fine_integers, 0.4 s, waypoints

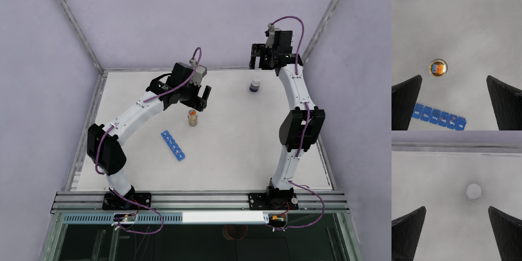R 553 -276 233, 80 13 -58, 8 -99 -11, 88. L 369 10 211, 55 -47 -69, -58 -81 9, 88. Camera -180 -5 941, 49 2 -87, 0 -100 -2
55340,-27617,23269,-26808,-324,-13610,8800,36864,1032,21075,25122,-7513,10334,8800

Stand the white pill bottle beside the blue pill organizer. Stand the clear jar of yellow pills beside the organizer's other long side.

60367,-30247,13248,-28072,6,-13987,8800,39077,3237,13041,26848,-8443,8739,8800
